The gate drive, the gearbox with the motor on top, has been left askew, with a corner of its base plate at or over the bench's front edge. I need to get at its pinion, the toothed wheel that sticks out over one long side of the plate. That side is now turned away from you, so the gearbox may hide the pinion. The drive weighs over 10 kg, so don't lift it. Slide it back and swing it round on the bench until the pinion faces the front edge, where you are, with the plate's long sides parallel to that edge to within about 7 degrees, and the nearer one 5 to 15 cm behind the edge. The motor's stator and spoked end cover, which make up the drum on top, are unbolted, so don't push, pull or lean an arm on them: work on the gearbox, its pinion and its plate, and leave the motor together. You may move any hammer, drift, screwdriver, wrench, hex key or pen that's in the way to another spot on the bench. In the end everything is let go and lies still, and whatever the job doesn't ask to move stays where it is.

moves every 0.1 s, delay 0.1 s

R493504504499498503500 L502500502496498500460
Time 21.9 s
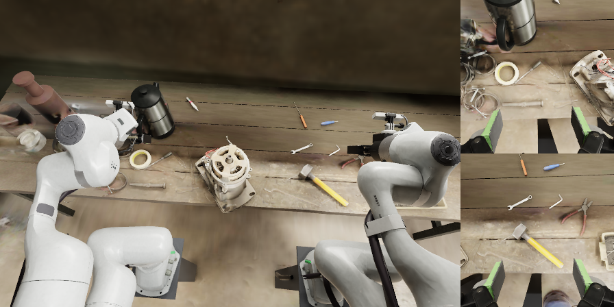C564 R615696349501588547600500497088e597653200 L413698356502589546600499497088e425653207

R487507507498496506500 L503500504492495499460
R469517516494490515500 L508501509483488497460
R454524524492485522500 L512499515475482495464
R443531530488483527500 L516500521470478490478
R438533535486483529500 L518502527468476486490
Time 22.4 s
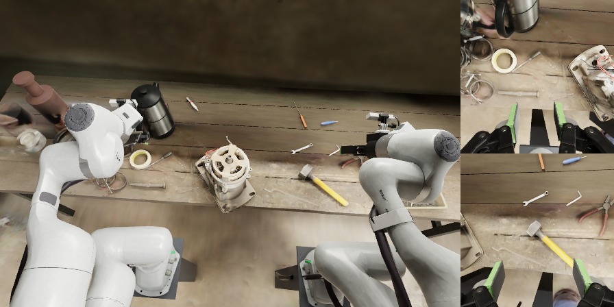C564 R607702351485589543599514505088e604649205 L416700356500594534600497508043e425647214

R437533535483485529500 L518508527469474480500
R438533535481487529500 L518512525472473476500
R440535532477491526500 L518516520476473472500
R440536528474493524500 L518517514480473470500
R441537523470496520500 L518517508484473468500
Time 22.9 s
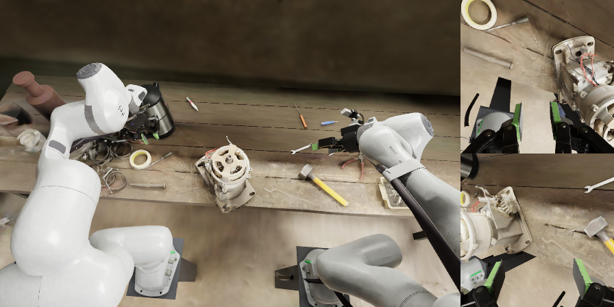C564 R583716360444581519583555513088e619635231 L425706362520598502589482543038e426631241

R443537521467498516500 L519518504487473467500
R446537519465501510500 L520519501489474466500
R448537519464502506500 L521523498489474466500
R450537518463505501500 L522527495489474466500
R451537518462507497500 L522530495489473466500
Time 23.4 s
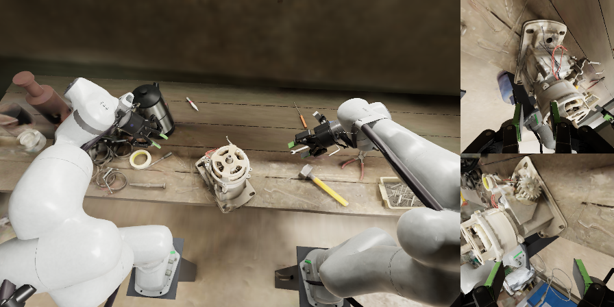C564 R561730364427567487569571485088e609628267 L433715363559581498557461572038e422628253

R452537518462509492500 L523532496489473466500
R452536517463510489500 L522534497488473467500
R450536518465511486500 L522537497487473468500
R449536519466512485500 L522540498487474468500
R448537521468513483500 L524542498485474469500
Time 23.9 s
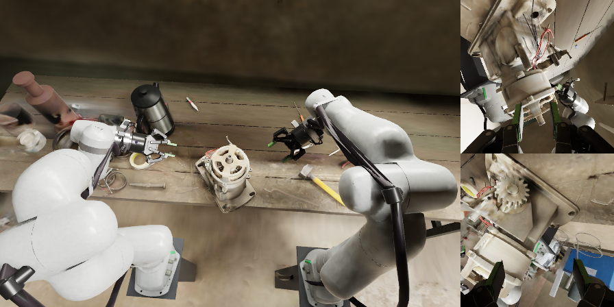C564 R544745368430563465570548447088e588634292 L443727360586549511511462592038e419627260

R448538523469514481500 L525544498484475470500
R447539526472515479500 L527545498482477471500
R446539528474516478500 L528544498481478471500
R451534528478515481500 L526539500482481475500
R456530527482513483500 L522535501483484479500
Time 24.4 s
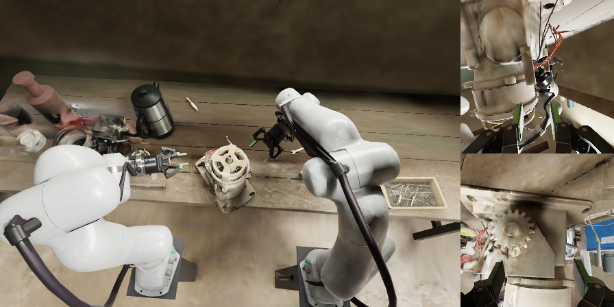C564 R526760375438564454563506423088e573647307 L454743358593521531471490595038e416628277

R468521522488510488500 L516525502488489485500
R477513518492507492500 L511516502492492490500
R486504513495505497500 L507507502496495494500
R491498509496504499500 L504500503499496497500
R493495506497503501500 L503496503501497498500
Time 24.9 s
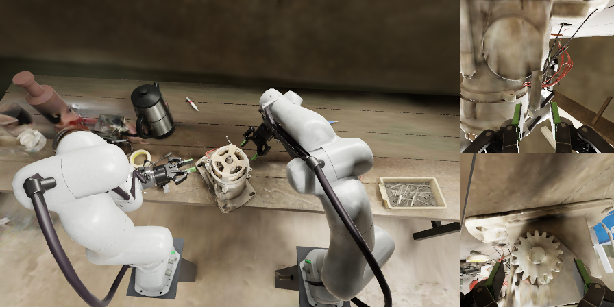C564 R517768380443567452555488417088e566656314 L459753358591514539460510591038e415631293

R494494505498502501500 L503495502501498498500
R494495505498502501500 L503495501
R495495504498502501500 L503495501
R496496504 L503496501
R498499503 L503498500
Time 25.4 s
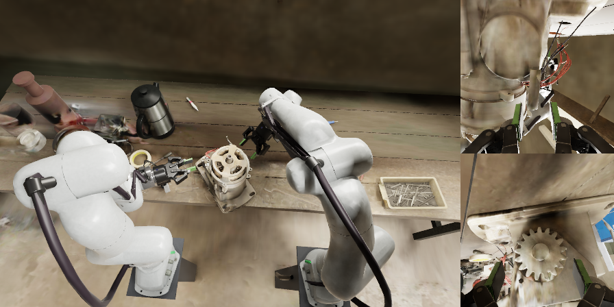C564 R516767381442566452554487417088e566656314 L459752358591513540459510590038e415631294

R500500503 L502498499
R501501502
hold
hold
hold
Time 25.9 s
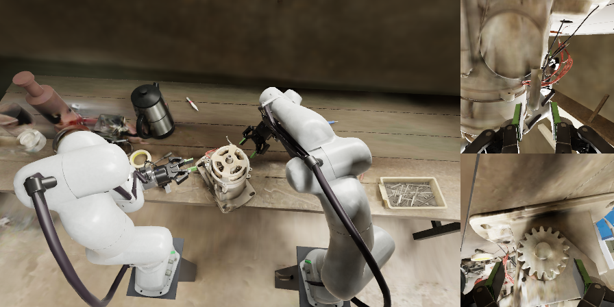C564 R516767382441565452553486417088e566657315 L460752358591512540458511590038e415631294

hold
R498501496 L503499501
R497503493 L506498503
R493506489 L513498505
R490510485 L518499506
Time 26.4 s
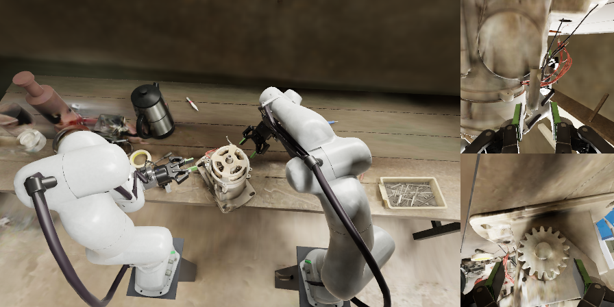C564 R516767382441565452553486417088e565657315 L460752359590512541458510590038e416631294

R488514482 L521500507
R487517481 L521502508
R487518482 L519505508
R488518483 L517507508
R491515486 L513508507499501503500
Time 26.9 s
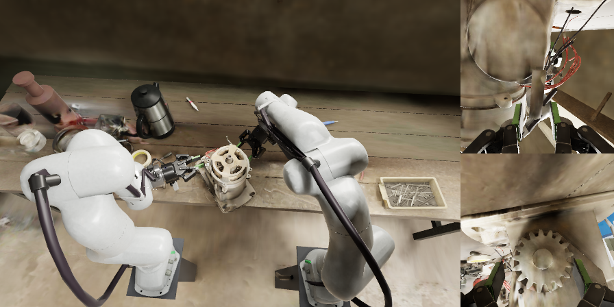C564 R511771378441564450554485417088e564658314 L468751361591509541458510590038e418631294

R493513488 L511508507499501503500
R496510490 L507508506499501503500
R497508492 L505508506499501503500
R499507493 L502508506499501503500
R499506494 L501508505499501503500
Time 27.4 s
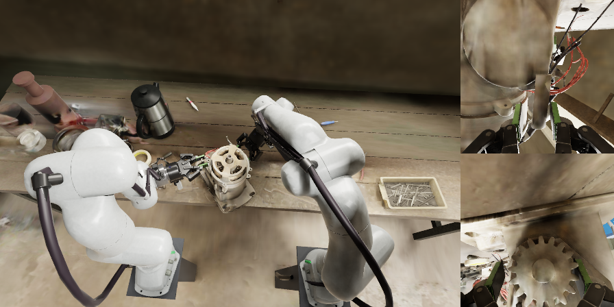C564 R509774376441564450553484417088e562659314 L472751362591510541458510590038e420631295

R500505494 L500508505499501503500
R500505494 L500508505499501503500
R500505494 L500507505
R500505494 L500507505
R499503493 L500506505
R500500494 L500504504
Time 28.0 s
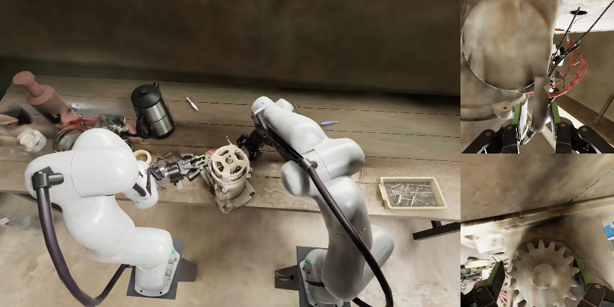C564 R508775375442565451553485417088e562659314 L472752363591511541458509590038e420631295

R500497496 L500503503
R501494498 L500503502
R501493499 L500503501
R501494500 L500503500
R501497500 L500502500
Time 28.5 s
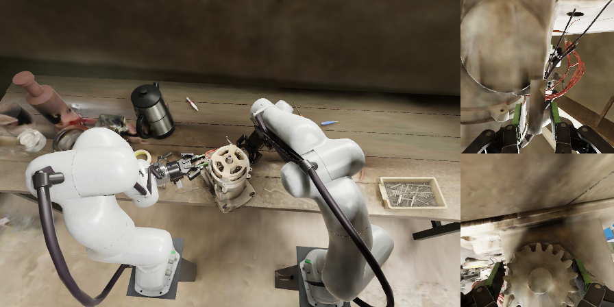C564 R508776374442565452553486417088e562658313 L472752363591512540458509591038e420631295

hold
hold
hold
L500498500
L500498500
L500498500
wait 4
